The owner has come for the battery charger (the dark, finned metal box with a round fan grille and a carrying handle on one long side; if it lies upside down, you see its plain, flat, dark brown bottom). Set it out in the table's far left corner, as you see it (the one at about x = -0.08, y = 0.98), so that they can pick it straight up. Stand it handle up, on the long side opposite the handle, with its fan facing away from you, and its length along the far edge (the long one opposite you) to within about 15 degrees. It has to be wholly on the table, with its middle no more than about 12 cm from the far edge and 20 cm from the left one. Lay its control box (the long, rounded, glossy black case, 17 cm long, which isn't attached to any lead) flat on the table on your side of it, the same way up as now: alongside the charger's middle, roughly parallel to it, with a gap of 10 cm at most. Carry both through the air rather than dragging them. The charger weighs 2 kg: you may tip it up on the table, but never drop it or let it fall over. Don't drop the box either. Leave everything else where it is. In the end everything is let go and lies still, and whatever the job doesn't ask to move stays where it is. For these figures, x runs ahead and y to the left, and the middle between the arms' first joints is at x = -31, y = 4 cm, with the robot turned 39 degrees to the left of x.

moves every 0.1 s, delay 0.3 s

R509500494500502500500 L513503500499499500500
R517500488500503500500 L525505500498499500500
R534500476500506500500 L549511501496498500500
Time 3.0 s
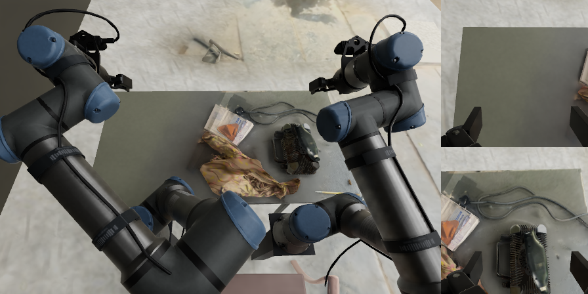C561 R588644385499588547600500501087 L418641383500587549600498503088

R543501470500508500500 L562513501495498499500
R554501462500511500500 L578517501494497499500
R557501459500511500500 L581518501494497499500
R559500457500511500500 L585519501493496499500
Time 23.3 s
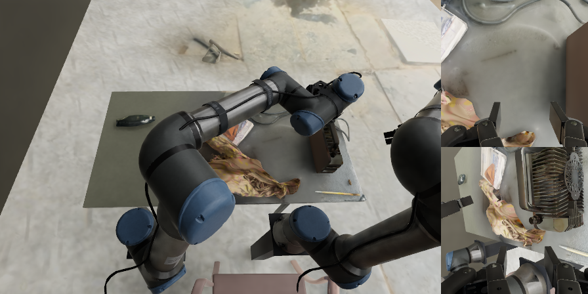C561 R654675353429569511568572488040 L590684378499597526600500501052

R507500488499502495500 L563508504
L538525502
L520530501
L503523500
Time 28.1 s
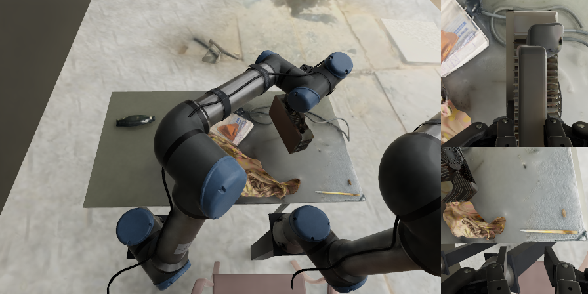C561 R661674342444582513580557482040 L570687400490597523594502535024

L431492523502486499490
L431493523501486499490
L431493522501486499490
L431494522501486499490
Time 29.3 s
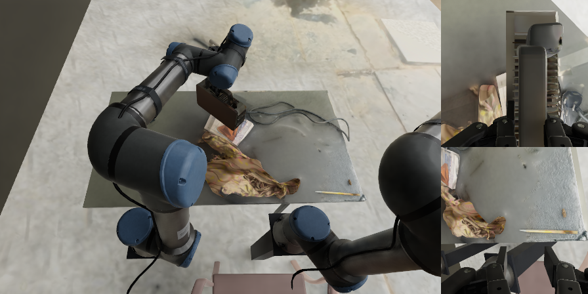C561 R661674342444582513580557482040 L494686423480597515563501577024

L431495522502486500490
L431494522502486500490
L431495522501486500490
L431495523501486500490
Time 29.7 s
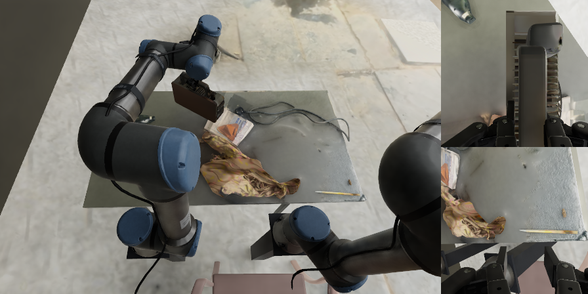C561 R661674342444582513580557482040 L469686431478597511549501587024

L430496523501486500490
L431495523501487500490
L430495522501486501490
L432495522501486501490
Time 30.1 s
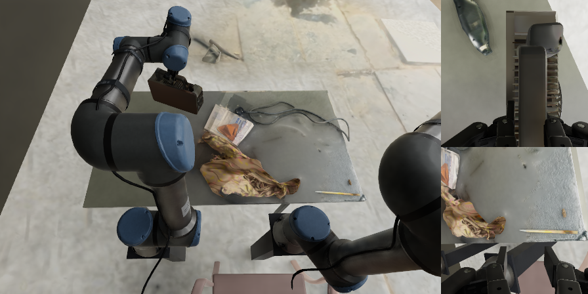C561 R661674342444582513580557482040 L444686438476597507533501594024

L432495521501486501490
L438498521501488500490
L442500519501489500490
L452508516501491500490
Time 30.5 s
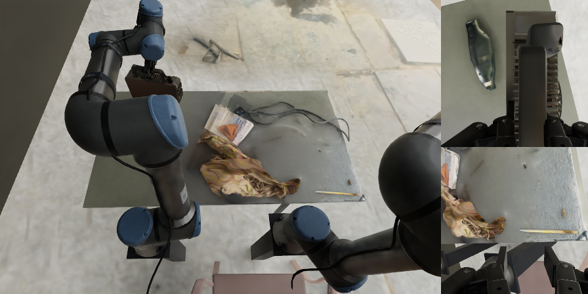C561 R661674342444582513580557482040 L420686446475597503516501599024

L457514514501491501490
L468522511501494501490
L474524509502495501490
L485525506502497500490
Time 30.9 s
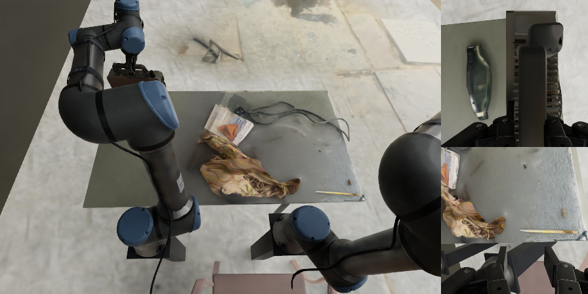C561 R661674342444582513580557482040 L401690451475597499504502600024

L490526504
L495524503
L497522501
L499517501
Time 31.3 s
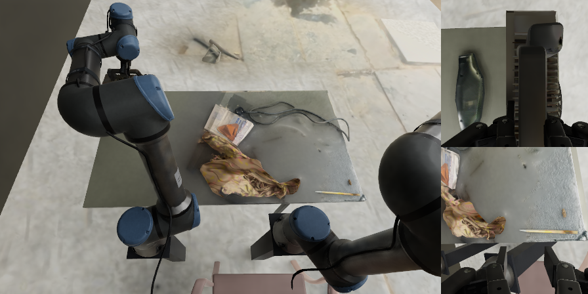C561 R661674342444582513580557482040 L395700454475597499499501600024

L499513501
L499508502
L499505502
L499501502
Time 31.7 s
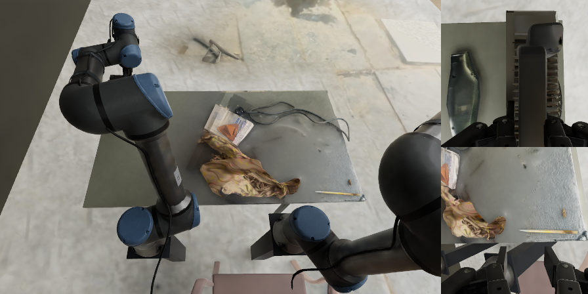C561 R661674342444582513580557482040 L394708453475597499499501600024

hold
hold
hold
hold
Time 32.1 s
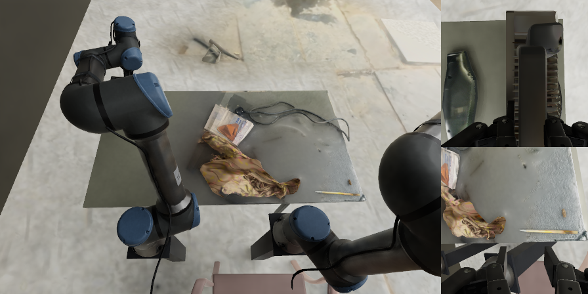C561 R661674342444582513580557482040 L394710454474597500499500600024

hold
L500500500500500500527
L500500500500500500527
L500500500500500500527
L500500500500500500518
L502491500500500500505
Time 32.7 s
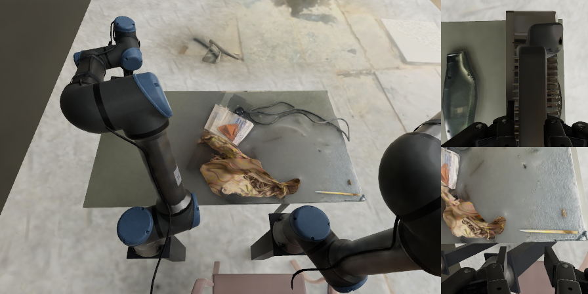C561 R661674342444582513580557482040 L394710454474597500499500600032

L504482500
L509466501
L511455501
L514446501
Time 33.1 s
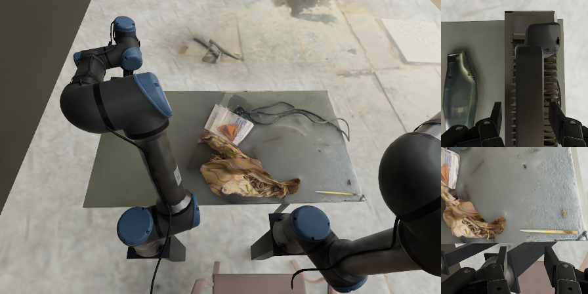C561 R661674342444582513580557482040 L394708454475597499499500600050

L514444500
L513450501
L511458501
L506476501
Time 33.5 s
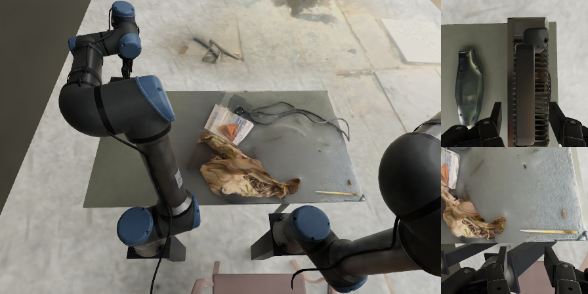C561 R661674342444582513580557482040 L399691454475597499499500600050

L503488500
L500497499
L500497500
L500497500
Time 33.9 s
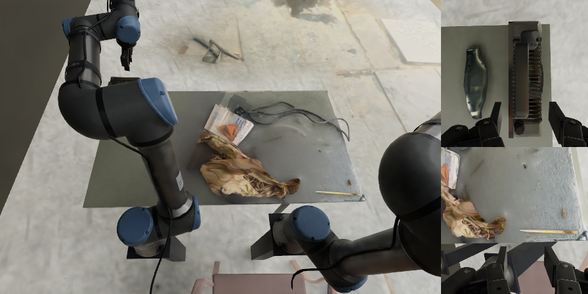C561 R661674342444582513580557482040 L402681454475597499499500600050

L500497500
hold
hold
hold
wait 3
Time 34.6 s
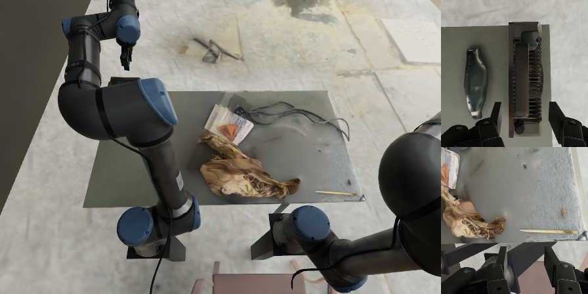C561 R661674342444582513580557482040 L402681454474597500499500600050

hold
hold
hold
hold
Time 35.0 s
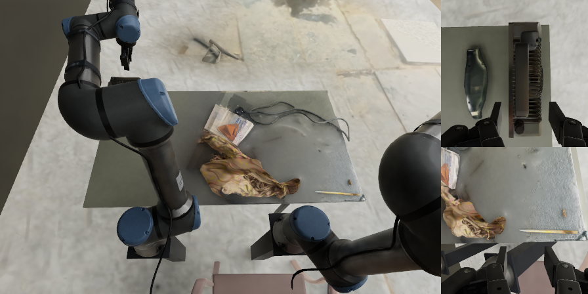C561 R661674342444582513580557482040 L402681454474597500499500600050

hold
hold
hold
hold
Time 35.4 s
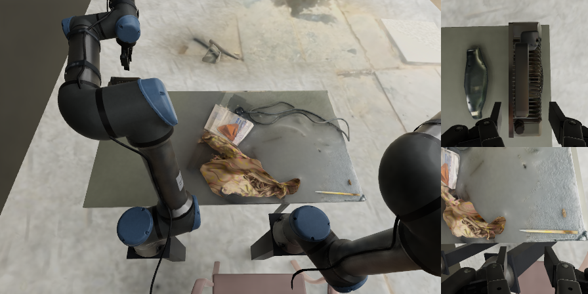C561 R661674342444582513580557482040 L402681454474597500499500600050

hold
hold
hold
hold
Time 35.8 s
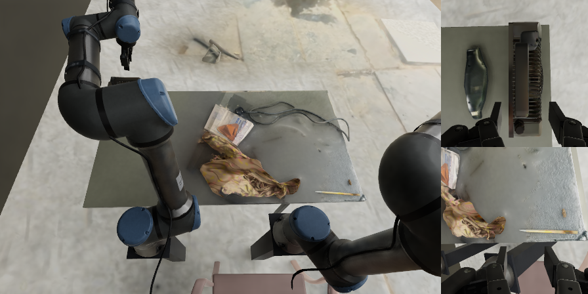C561 R661674342444582513580557482040 L402681454474597500499500600050

done
